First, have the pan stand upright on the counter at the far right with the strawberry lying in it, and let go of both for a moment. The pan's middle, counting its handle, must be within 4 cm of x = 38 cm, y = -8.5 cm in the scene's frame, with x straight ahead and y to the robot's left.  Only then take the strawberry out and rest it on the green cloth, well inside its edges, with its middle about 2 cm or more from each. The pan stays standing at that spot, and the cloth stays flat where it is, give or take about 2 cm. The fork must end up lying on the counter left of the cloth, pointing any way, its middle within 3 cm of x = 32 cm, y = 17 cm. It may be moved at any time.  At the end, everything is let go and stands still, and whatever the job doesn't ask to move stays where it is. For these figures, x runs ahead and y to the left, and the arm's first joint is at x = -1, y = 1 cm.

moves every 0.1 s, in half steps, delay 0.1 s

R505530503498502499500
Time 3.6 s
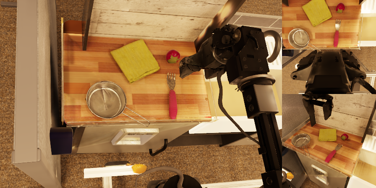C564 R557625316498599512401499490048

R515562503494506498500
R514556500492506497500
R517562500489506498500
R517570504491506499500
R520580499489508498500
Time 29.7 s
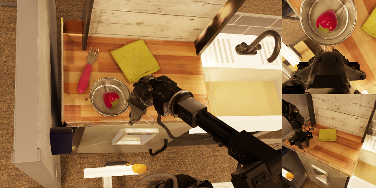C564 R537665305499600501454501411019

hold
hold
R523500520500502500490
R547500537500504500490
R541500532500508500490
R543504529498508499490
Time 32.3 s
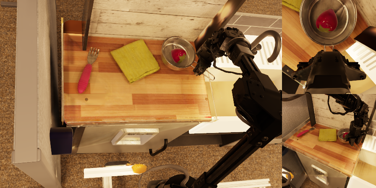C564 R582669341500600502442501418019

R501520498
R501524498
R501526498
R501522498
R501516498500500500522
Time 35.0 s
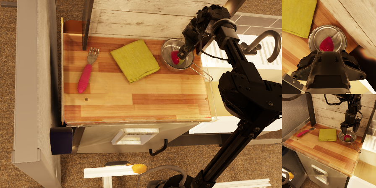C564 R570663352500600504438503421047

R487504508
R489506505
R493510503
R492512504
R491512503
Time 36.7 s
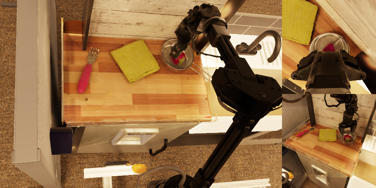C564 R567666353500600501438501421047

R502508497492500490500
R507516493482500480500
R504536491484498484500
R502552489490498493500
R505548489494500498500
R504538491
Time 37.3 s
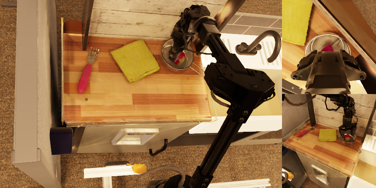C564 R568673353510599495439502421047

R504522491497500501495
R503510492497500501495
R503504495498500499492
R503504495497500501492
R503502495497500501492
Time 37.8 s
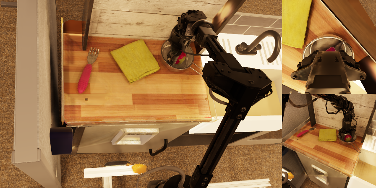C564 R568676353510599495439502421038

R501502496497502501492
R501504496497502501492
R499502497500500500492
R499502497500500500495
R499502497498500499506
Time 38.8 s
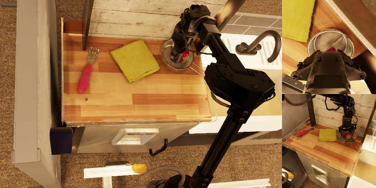C564 R568668351511599490438499422035

R497476508
R499486504
R499486504
R497486505
R498486503
R498488503
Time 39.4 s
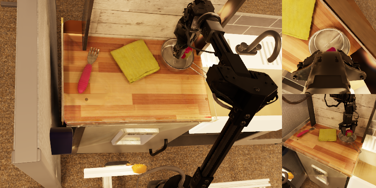C564 R569666352511599492438501422035

R498494503
hold
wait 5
R472500495
R441502487
R437502486
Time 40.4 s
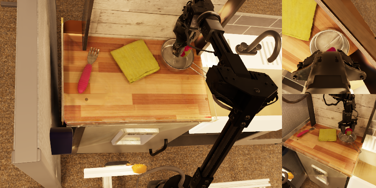C564 R566664352511599494438502421035

R434504484
R432504483
R427504482
R446504487
R455514489
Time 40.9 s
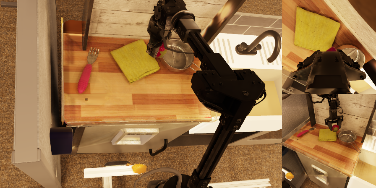C564 R547664349511599494441502420035

R455522489
R457524488
R467520492
R485528494
R495536497
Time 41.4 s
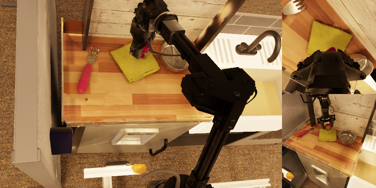C564 R539666347511599495440503420035

R499538494
R501532496
R498526496
R499526497
R499528497
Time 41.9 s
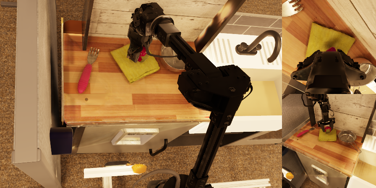C564 R539670347511599495440502420035

R501528496
R501524496
R501518496
R501514496
R501514496
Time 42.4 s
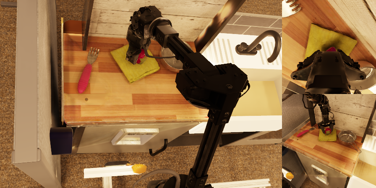C564 R539673347511599494440502420035

R499512497
R499512497
R499508497
R500504500
hold
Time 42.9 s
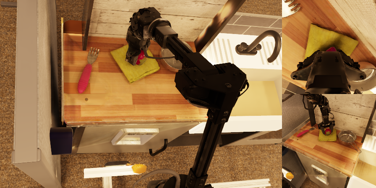C564 R539674347511599494439502421035

hold
R501502498500500500514
R500502500500500500513
R501502498498500499509
hold
hold
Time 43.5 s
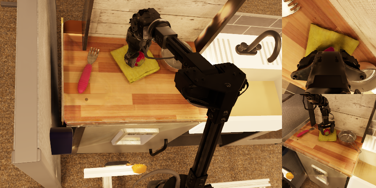C564 R539675347511599494439502421047

hold
hold
R499468502
R500440500
R500416490
R499394487
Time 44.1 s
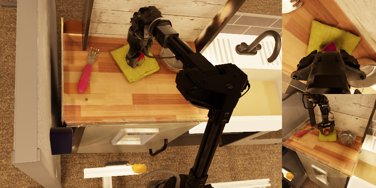C564 R540668345512599490438500421047

R500398471506500502500
R500410457
R501430460
R502452468
R502474482
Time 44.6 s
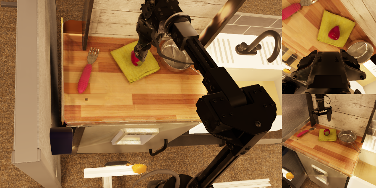C564 R540650338511599494439502421047

R501488491
R501494496
R499494494
R501494496
R501494496
R499496497
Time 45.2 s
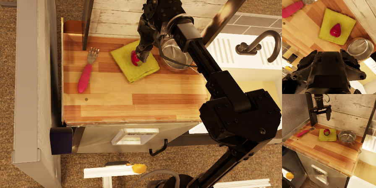C564 R540648337511599494439502421047

hold
hold
hold
hold
hold
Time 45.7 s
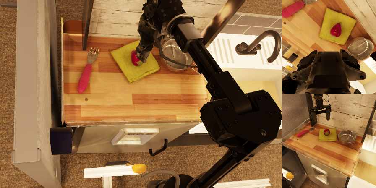C564 R540648337511599494439502421047

hold
hold
hold
hold
hold
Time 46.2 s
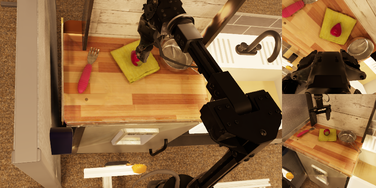C564 R540648337511599494439502421047

hold
hold
hold
hold
hold
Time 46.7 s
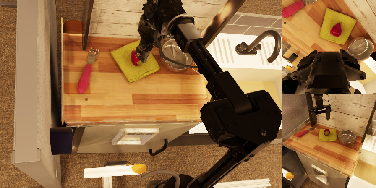C564 R540648337511599494439502421047

done
